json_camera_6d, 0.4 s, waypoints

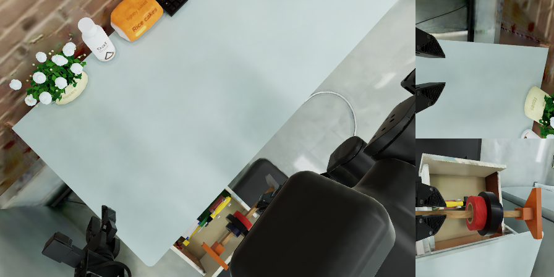R 154 193 947, -65 33 68, -63 -74 -23, 12. L -282 203 858, -27 -43 86, 68 -72 -14, 38. Camera 998, 0 -17 -99
{"right": {"position": [0.154, 0.193, 0.947], "rotation": [-0.429, 0.582, -0.691, -0.628, -0.742, -0.235], "gripper": 0.012}, "left": {"position": [-0.282, 0.203, 0.858], "rotation": [-0.676, -0.553, -0.487, 0.684, -0.716, -0.137], "gripper": 0.038}}

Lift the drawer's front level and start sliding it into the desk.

{"right": {"position": [0.111, 0.284, 1.069], "rotation": [-0.422, 0.604, -0.675, -0.694, -0.695, -0.188], "gripper": 0.000}, "left": {"position": [-0.289, 0.247, 0.881], "rotation": [-0.321, -0.838, -0.442, 0.931, -0.365, 0.017], "gripper": 0.039}}
